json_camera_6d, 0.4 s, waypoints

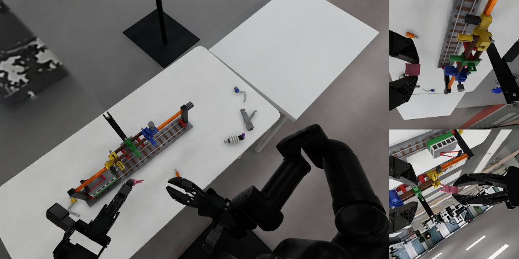R -79 187 801, -90 -39 21, 22 -80 -56, 26. L -211 179 777, 29 -53 80, 46 -65 -60, 17. Camera 1053, 0 -39 -92
{"right": {"position": [-0.079, 0.187, 0.801], "rotation": [-0.384, 0.456, -0.803, 0.222, -0.798, -0.560], "gripper": 0.026}, "left": {"position": [-0.211, 0.179, 0.777], "rotation": [-0.839, -0.542, -0.052, 0.460, -0.655, -0.600], "gripper": 0.017}}

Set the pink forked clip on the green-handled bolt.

{"right": {"position": [-0.009, 0.115, 0.820], "rotation": [-0.449, 0.069, -0.891, 0.165, -0.973, -0.159], "gripper": 0.027}, "left": {"position": [-0.234, 0.112, 0.798], "rotation": [-0.659, -0.712, -0.245, 0.752, -0.620, -0.223], "gripper": 0.000}}
